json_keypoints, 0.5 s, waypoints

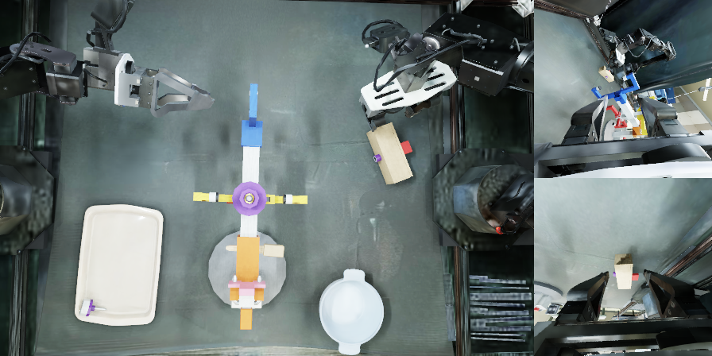R 150 -266 71, -25 -8 -97, 33 -94 -1, 66. L 143 62 211, -5 -98 -21, -42 -18 89, 56. Camera -3 -2 699, 7 -5 -100, 0 -100 5
{"right": {"points": [179.5, -256.9, 187.3, 135.6, -225.7, 71.7, 164.4, -306.9, 71.0]}, "left": {"points": [149.2, 179.5, 236.9, 127.6, 55.7, 245.0, 159.3, 69.0, 177.3]}}

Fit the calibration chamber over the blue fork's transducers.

{"right": {"points": [177.7, -252.5, 188.0, 133.2, -223.2, 72.1, 164.2, -304.1, 72.2]}, "left": {"points": [201.3, 148.2, 227.7, 186.0, 23.2, 231.1, 213.1, 41.3, 162.1]}}
